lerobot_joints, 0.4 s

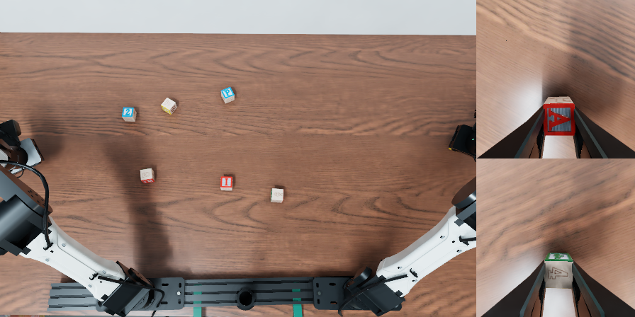R joints -43 130 92 -30 -9 -20, 386 -587 25, 38 -14 -91, -38 -93 -1, 30. L joints 46 126 84 -26 9 19, 348 591 24, 36 18 -91, 45 -89 0, 30. Camera 27 24 892, 34 0 -94, 0 -100 0
{"right_j1.pos": -43.2, "right_j2.pos": 130.0, "right_j3.pos": 92.5, "right_j4.pos": -30.0, "right_j5.pos": -9.2, "right_j6.pos": -19.9, "right_grip.pos": 33, "left_j1.pos": 46.1, "left_j2.pos": 126.2, "left_j3.pos": 83.6, "left_j4.pos": -25.7, "left_j5.pos": 8.7, "left_j6.pos": 18.7, "left_grip.pos": 33}

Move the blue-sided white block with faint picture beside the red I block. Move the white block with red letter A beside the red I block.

{"right_j1.pos": -43.1, "right_j2.pos": 126.8, "right_j3.pos": 96.1, "right_j4.pos": -37.1, "right_j5.pos": -9.2, "right_j6.pos": -19.8, "right_grip.pos": 0, "left_j1.pos": 46.1, "left_j2.pos": 122.8, "left_j3.pos": 87.4, "left_j4.pos": -33.9, "left_j5.pos": 9.1, "left_j6.pos": 18.7, "left_grip.pos": 1}
